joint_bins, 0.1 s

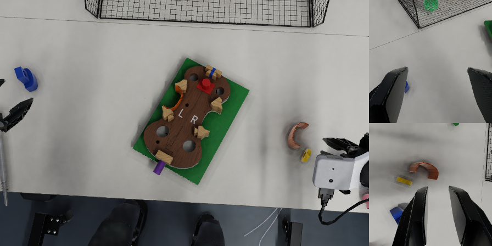R joints -35 -76 16 22 11 -28 70, 313 -257 131, 42 46 -78, 83 14 53, 22. L joints 14 68 46 -12 -54 50 -38, 282 303 171, 81 -31 -50, -35 -94 0, 60. Camera 144 -33 823, 22 5 -97, 21 -98 0

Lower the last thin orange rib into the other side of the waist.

118 133 133 135 119 115 133 67 128 128 128 128 128 128 128 188
